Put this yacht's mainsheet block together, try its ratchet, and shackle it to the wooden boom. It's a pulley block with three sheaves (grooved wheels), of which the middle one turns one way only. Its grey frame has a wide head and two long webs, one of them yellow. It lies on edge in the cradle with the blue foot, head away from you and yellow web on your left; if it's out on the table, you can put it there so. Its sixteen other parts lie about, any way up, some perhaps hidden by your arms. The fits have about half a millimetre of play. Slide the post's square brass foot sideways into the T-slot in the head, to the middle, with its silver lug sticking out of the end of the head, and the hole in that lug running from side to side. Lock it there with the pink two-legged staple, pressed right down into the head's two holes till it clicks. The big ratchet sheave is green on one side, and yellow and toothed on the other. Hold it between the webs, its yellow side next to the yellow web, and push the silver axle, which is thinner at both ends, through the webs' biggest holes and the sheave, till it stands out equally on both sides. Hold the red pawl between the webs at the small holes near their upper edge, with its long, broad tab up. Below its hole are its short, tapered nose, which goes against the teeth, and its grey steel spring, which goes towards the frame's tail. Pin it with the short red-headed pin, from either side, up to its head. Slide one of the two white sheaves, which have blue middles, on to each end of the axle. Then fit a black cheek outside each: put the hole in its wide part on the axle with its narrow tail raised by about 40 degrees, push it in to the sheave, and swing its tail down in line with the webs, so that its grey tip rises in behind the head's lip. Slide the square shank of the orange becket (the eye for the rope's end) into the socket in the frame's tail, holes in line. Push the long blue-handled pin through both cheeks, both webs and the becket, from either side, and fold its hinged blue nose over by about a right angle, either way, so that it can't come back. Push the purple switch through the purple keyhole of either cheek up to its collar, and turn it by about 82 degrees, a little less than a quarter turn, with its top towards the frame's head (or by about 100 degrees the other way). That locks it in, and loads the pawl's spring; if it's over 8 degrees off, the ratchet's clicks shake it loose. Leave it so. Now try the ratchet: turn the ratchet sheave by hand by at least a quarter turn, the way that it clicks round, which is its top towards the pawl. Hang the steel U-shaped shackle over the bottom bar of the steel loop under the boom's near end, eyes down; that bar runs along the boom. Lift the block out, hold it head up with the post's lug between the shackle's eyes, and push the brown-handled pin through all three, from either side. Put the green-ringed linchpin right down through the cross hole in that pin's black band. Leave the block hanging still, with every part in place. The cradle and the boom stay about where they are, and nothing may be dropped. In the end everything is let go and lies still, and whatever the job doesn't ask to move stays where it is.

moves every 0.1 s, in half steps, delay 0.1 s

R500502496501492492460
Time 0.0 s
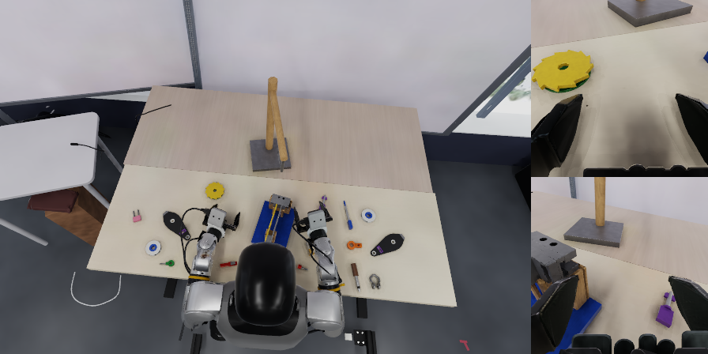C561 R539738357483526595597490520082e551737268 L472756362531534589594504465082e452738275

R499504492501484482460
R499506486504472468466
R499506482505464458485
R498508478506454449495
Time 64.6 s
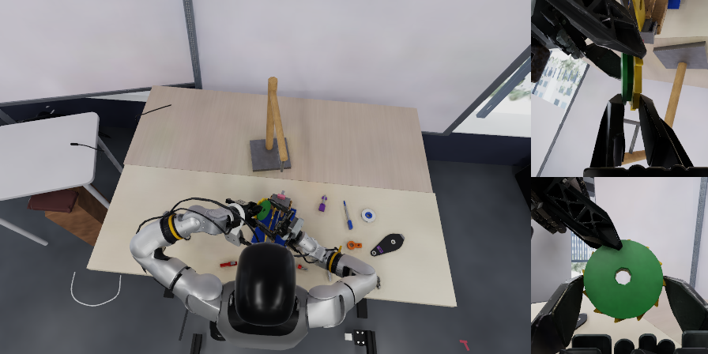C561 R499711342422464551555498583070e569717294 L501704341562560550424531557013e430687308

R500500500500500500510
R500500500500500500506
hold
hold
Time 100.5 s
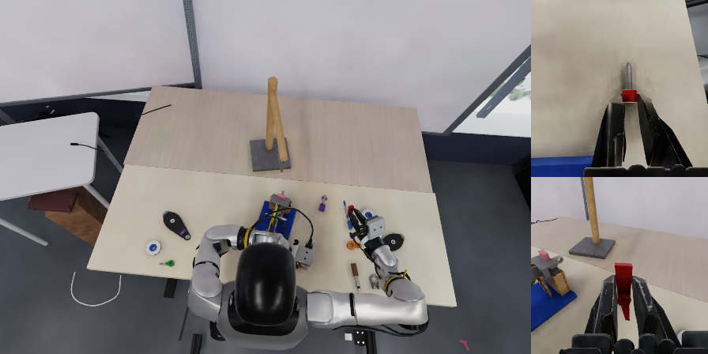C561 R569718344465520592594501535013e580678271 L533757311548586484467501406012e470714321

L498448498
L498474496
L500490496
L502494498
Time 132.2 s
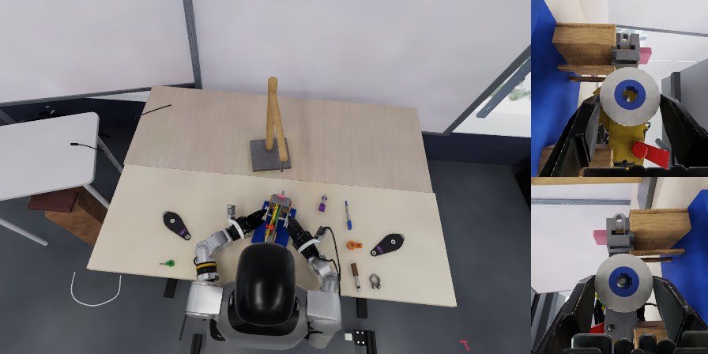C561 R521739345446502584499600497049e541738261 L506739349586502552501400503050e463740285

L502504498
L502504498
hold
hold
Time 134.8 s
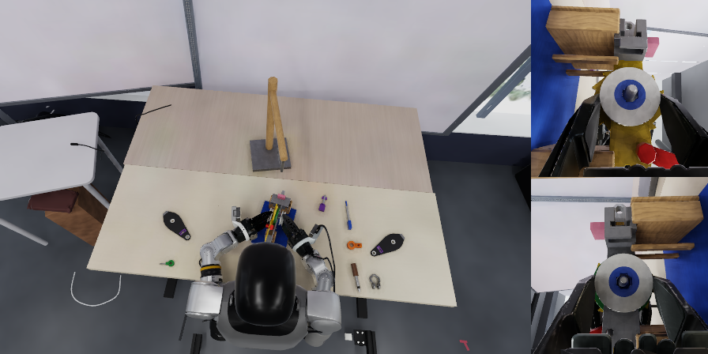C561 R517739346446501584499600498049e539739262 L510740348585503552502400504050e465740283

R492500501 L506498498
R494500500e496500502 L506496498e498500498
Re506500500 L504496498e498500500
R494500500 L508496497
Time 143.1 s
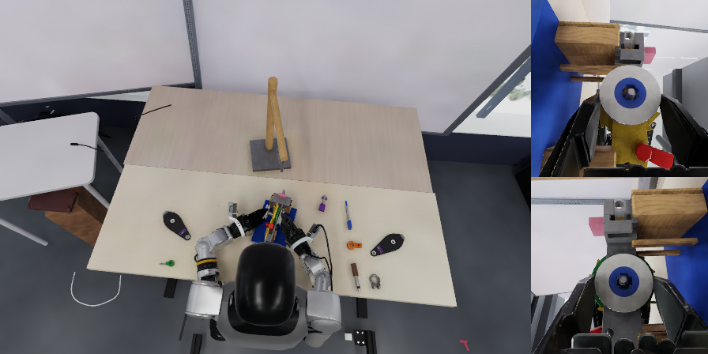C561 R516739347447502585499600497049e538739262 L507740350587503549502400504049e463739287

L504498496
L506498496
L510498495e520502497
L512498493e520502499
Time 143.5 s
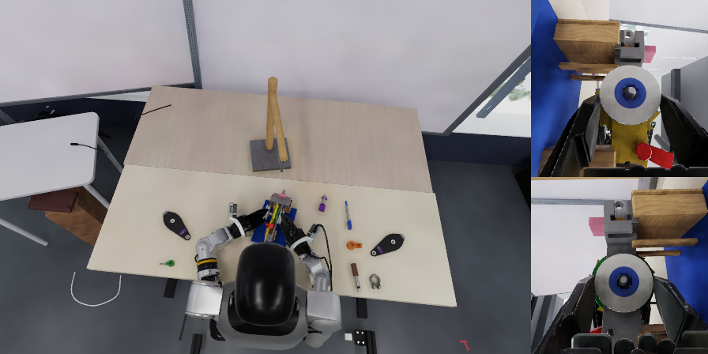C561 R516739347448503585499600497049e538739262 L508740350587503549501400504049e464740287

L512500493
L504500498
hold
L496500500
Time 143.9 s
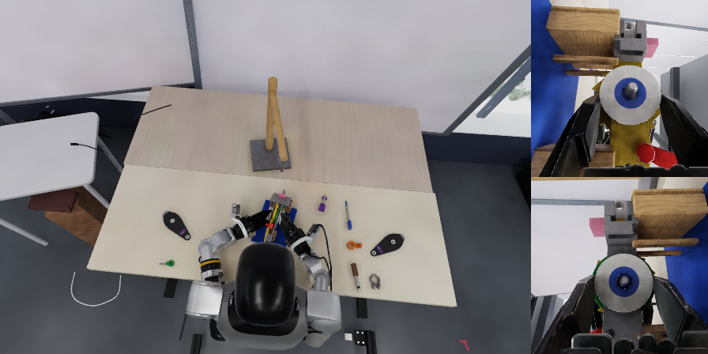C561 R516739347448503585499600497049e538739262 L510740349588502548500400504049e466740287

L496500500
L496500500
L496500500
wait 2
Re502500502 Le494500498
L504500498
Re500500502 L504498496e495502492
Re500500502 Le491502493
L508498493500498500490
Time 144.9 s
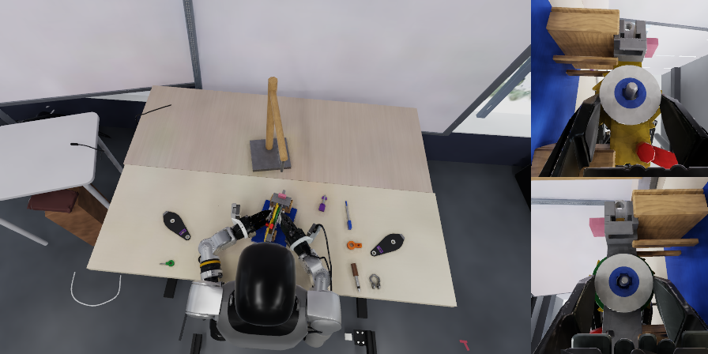C561 R516739347448503585500600497049e538739262 L510740349588503548501400504049e466740286

L508500495
Re500500502 L506500498e500502494
L508500495
L508500495
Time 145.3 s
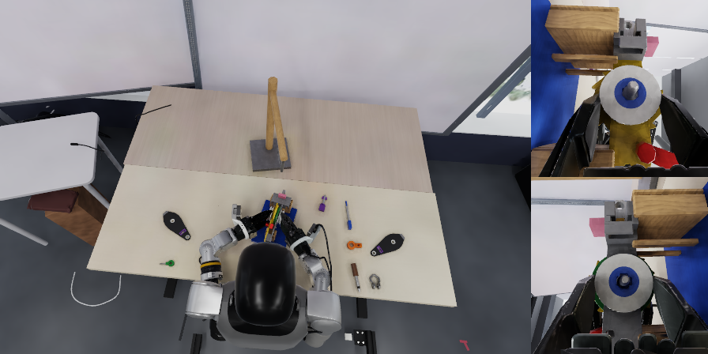C561 R516739347448503585500600497049e538739262 L511740349587503549501400504049e466740285

L504500498
L502500498500502500514
L502500498500500500511
L502500498500500500508
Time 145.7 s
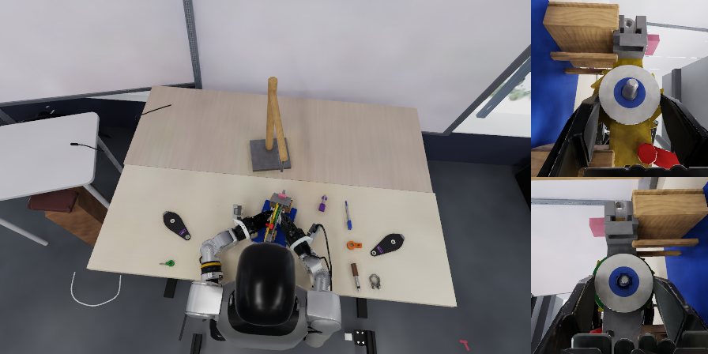C561 R516739347448503585500600497049e538739262 L511740348587503549501400504055e465740285

hold
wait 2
L492502505
L485502509
L483502511
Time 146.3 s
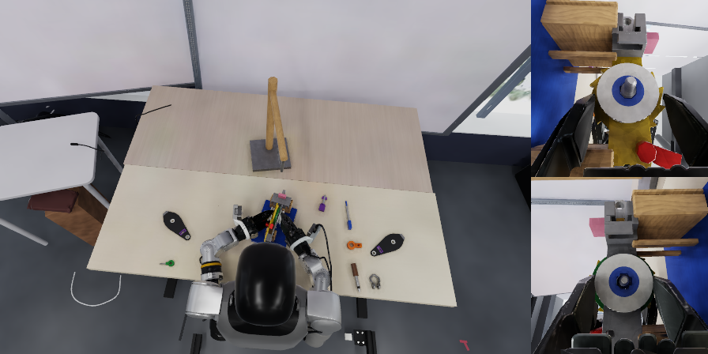C561 R516739347448503585500600497049e538739262 L511740348587503549502400503060e465740285

L483500511
L485498511e505498514
L485498513e505498516
L485500513
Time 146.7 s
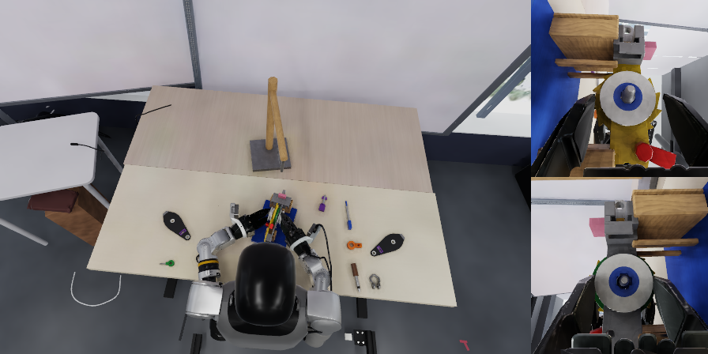C561 R516739347448503585500600497049e538739262 L509739350587502549501400503060e464740287

L487506509
L490504507
L496500504
L498500504
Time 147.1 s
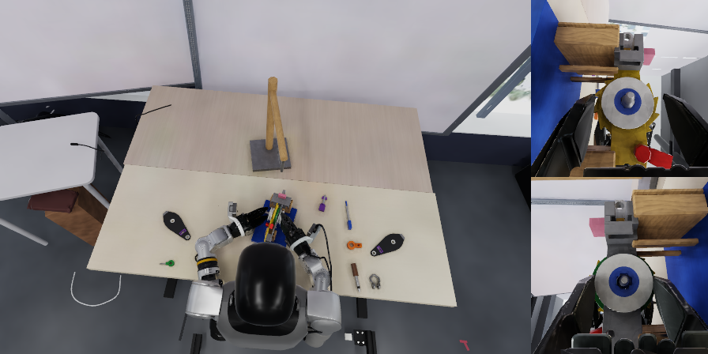C561 R516739347448503585500600497049e538739262 L507740351587503549501400504060e464739288

L498500504
L498500504
hold
hold
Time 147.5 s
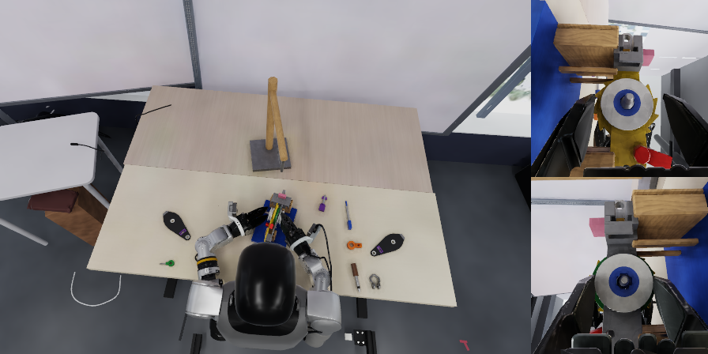C561 R516739347448503585500600497049e538739262 L507740351587502549501400504060e464739288

hold
hold
L498500500500500500462
L496502502500500500462
L496502502500500500460
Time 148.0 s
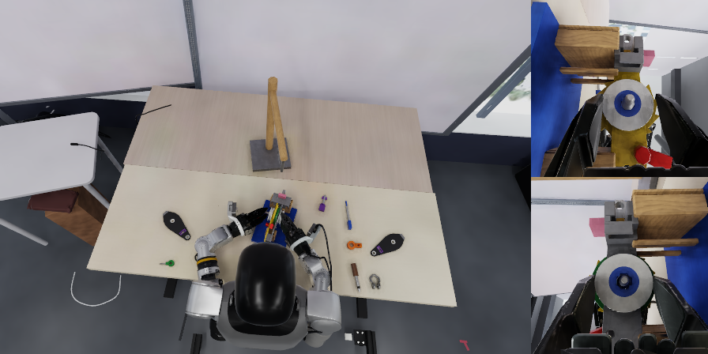C561 R516739347448503585500600497049e538739262 L507740351587503549501400504036e464739289

L498502500500500500473
L500500500500500500487
L500500500500500500493
L500500500500500500493
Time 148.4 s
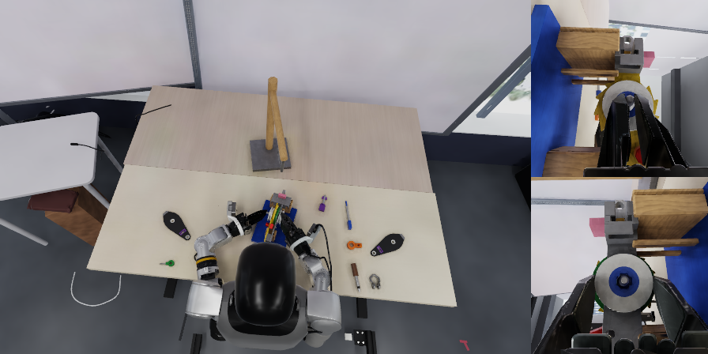C561 R516739347448503585500600497049e538739262 L507740352587503549501400504007e464739289

L500500500500500500493
L502500498
L506500498
L508500497
L508500495
L510500495
L510500495
L508500495
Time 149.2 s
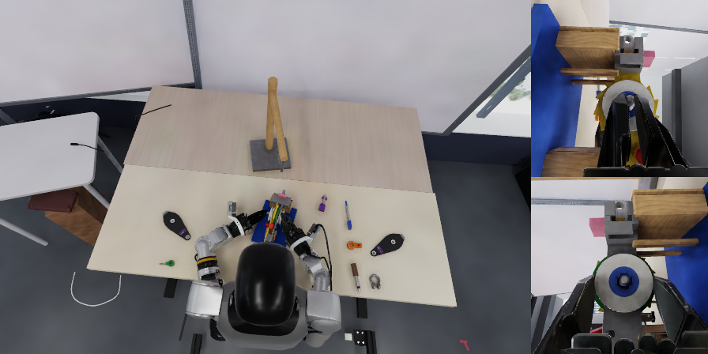C561 R516739347448503585500600497049e538739262 L507740351587503549502400503007e464739288

L506502496
L506500498
L506500498
L506500498
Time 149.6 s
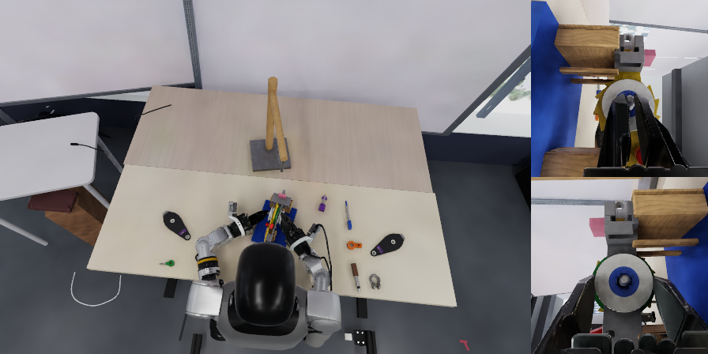C561 R516739347448503585500600497049e538739262 L508740351587503549502400503007e464739288

L504500498
hold
hold
hold
R500500500500500500514 L500500500500500500514
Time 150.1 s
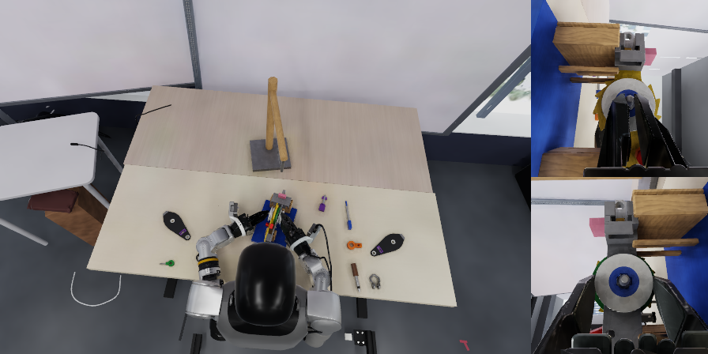C561 R516739347448503585500600497049e538739262 L508740351587503549501400503007e465739288

R500500500500500500509 L500500500500500500512
R500500500500500500505 L500500500500500500508
hold
hold
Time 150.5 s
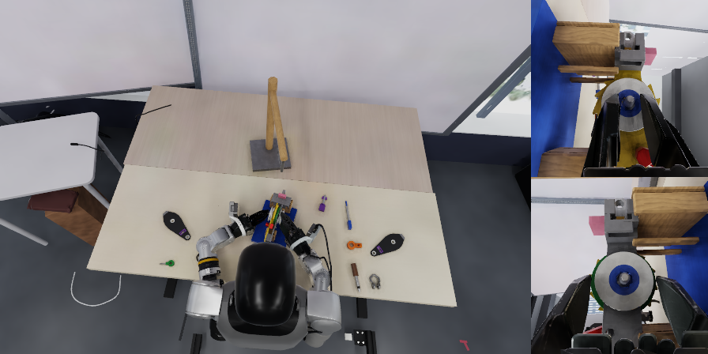C561 R516739347447503585500600497058e538738262 L508740351587503549501400503018e464739288

hold
R509500489 L481500491
R516500475 L464500481
R533494463507496487522 L444494478513504513540
R545490459512494473522 L431488485524506528540
R550488474517490455512 L433486495536510548540
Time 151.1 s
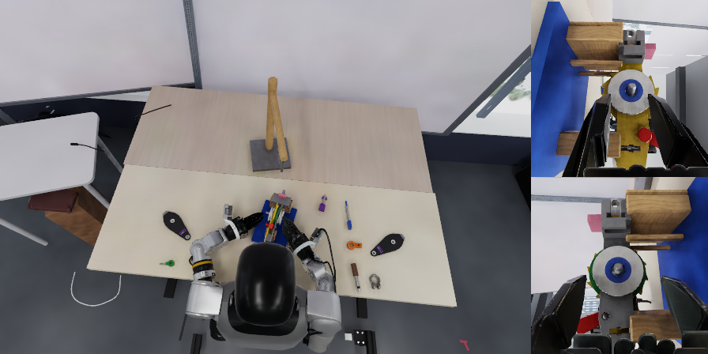C561 R519740342446505584505600497072e542737259 L502741348588507548508400500042e460739287

R549490490520486442500 L440484502540512555528
R554494502523486432500 L445486510545512563516
R556496504525486428500e557484516 L443488514545512565505e419458520
R559496506525486426500 L441490514545512567500e417450514
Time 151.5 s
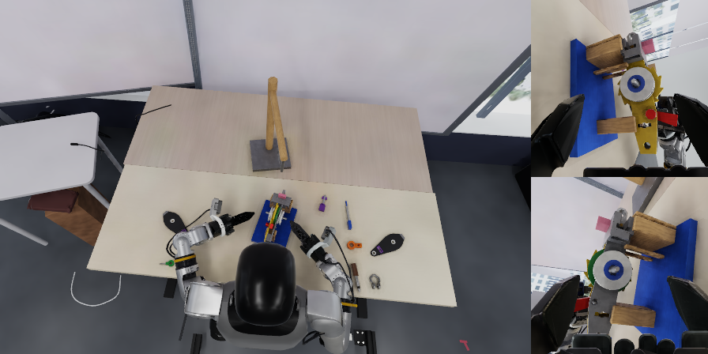C561 R527739340442516580539592510079e553734258 L491738348586526544540412475079e449735290

R563498505525484424500 L445490516545514565500
R565498505522484422500 L447490514545516563500
R567498505523484424500 L439488518545516565500
R569496505521480424500 L435492517543520567500
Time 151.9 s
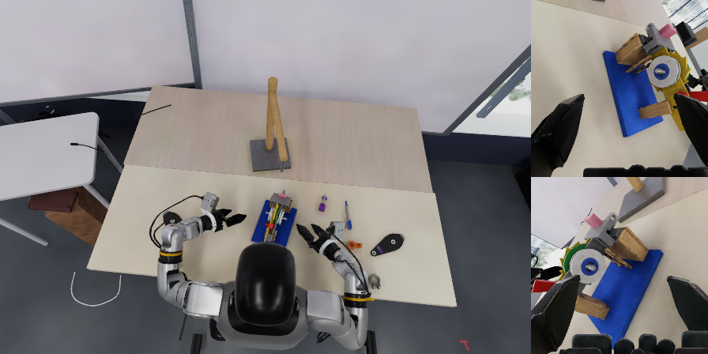C561 R537740340443532576572563528079e563729260 L481738350576547545565444449079e436726292

R573496505521478424500 L435492517541524567500
R577496504517474425500 L435496517537528567500
R579500504515474425500 L435496517535530566500
R582504500509472425500 L433498515531532566500
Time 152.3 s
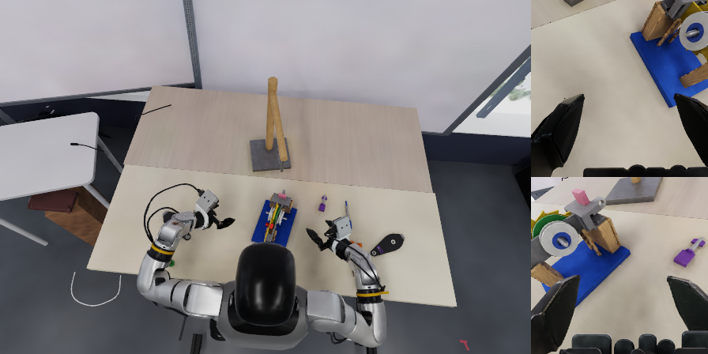C561 R547741340449549570586523546079e573720262 L471738351561566544568484429079e427714292

R582502500507470425500 L433500513529536568500
R586504498503468426500 L433500513525538568500
R586504498501466426500 L433504513523540569500
R588504496497464426500 L431506511519540569500
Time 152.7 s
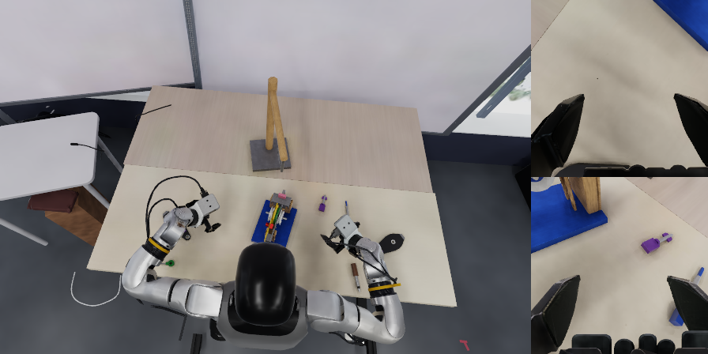C561 R560743338460569561575487564079e579709264 L461740350543581540547518414079e423702292

R590504495495464426500 L430508509515542569500
R590502495491464426500 L430508509511544571500
R590502495489464427500 L428508509509544572500
R590502493487464429500 L426510507509542574500
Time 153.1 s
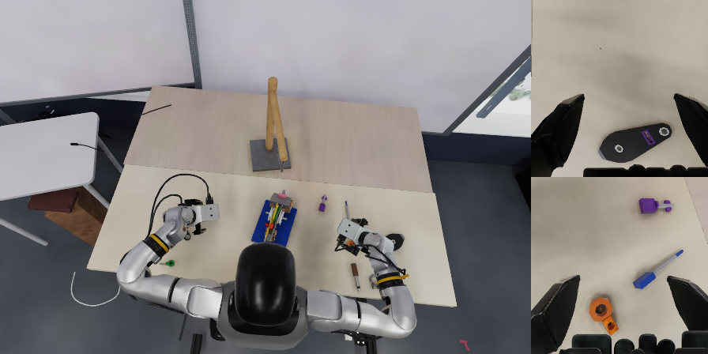C561 R573746335480585548546465582079e582699267 L452743349520591536510534407079e422695293

R590504491485466431500 L426510505507542574500
R588502492483466433500 L428508507507542574500
R586500492483468433500 L426506509507544574500
R590500491483468431500 L426504509507544574500
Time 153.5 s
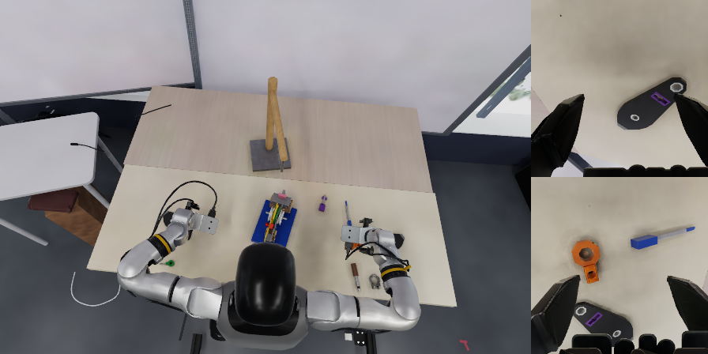C561 R586748333505593537511463592079e583694270 L443749347492594534469530410079e422694295

R591502489481466429500 L427502511507544574500
R594498491481466427500 L433498513509540566500
R595496489481466427500 L441494514508536560500
R588494492483470433500 L453492515507526548500
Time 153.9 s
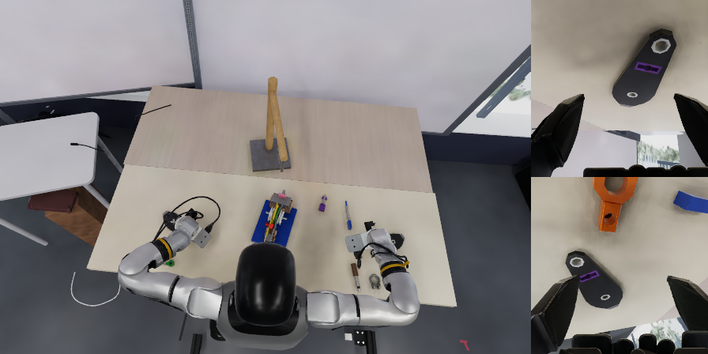C561 R598751331533590529477478595079e583693273 L434752346467586540437511423079e422694295

R582492494488472439500 L459490515509518537500
R566486501493478452500 L471488514510510521500
R556482504495484462500 L477484516509502513500
R539480507500492476500 L481482517509498507500
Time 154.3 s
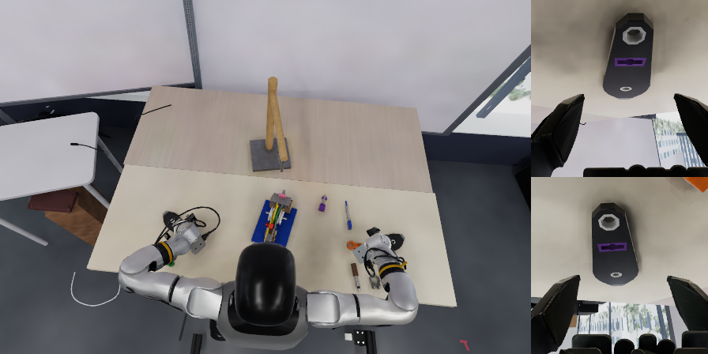C561 R608753328554580528457497590079e583694273 L430754346458579544427500431079e422695294

R527478508503498486500 L483482517508498505500
R521478511505502492500 L485482517508498505500
R519478511505502492500 L485480517508496505500
R519476511507502491500 L487482515508498503500
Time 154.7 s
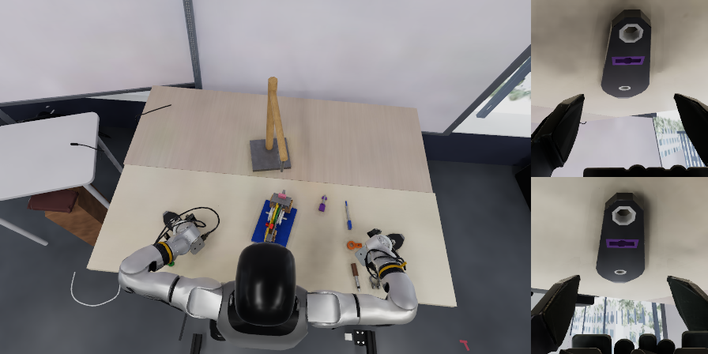C561 R610754328557577528454501589079e583695274 L429754346457578545427499432079e422695294

R519476511508502493500 L493488511506498502500
R517480509506504496500 L494492506
R510486505 L498496502
R504492504
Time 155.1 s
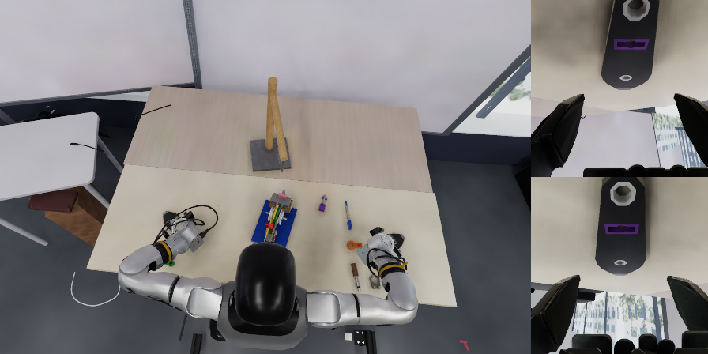C561 R612751329559575530455500589079e583694274 L428752348456577547428501431079e422695294

hold
hold
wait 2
R512520503 L491520509
R525540506502498500500 L483540517
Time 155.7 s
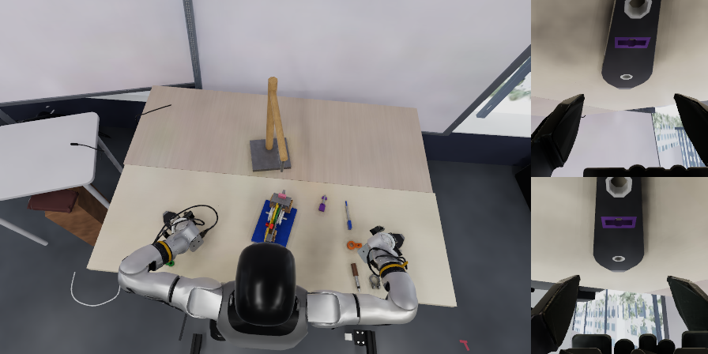C561 R612751330559575530455500589079e582695274 L428752348456576547428501431079e423696294

R528546504 L481546517
R524540500 L483542509
R516528501 L486530505
R512522499 L490524503
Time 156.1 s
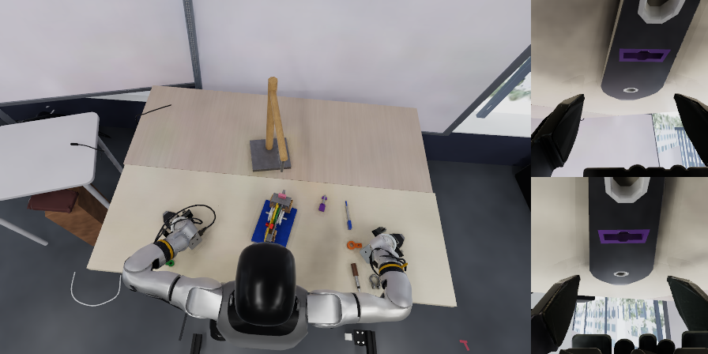C561 R616757331559574531455499589079e582700276 L425758351456576548428502430079e423699296

R506512498 L496516498
R500508500 L500512496
R498504500498498500464 L502508496498502500464
R498504500498498500464 L504508496498502500464
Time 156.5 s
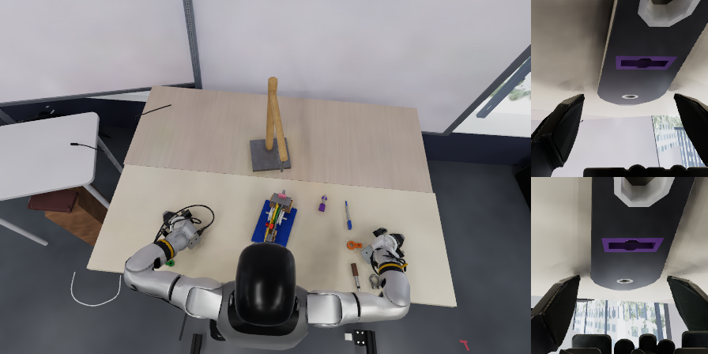C561 R618759331560574531455499589073e582701276 L424759352455576548428501430072e424700296

R496506498498498500478 L504508494496502500478
R498504498500500500489 L502508494496502500489
R498504498500500500489 L504508494496502500489
R498504498498500500489 L504508494496500500489
